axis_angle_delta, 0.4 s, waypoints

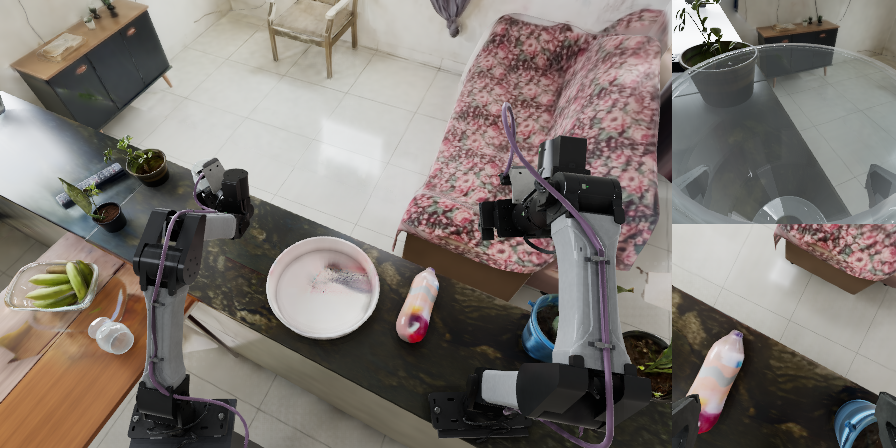R 278 -351 297, 44 0 -90, 0 -100 0, 90. L 586 319 97, 76 61 -23, 63 -78 2, 80. Camera -136 -26 914, 57 0 -82, -2 -100 -2

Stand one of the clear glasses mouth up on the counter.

right position: 0.0 0.0 0.0
left position: -0.2 0.1 -2.6; rotation: 0.25 0.97 0.00 2.0; gripper: 7.5
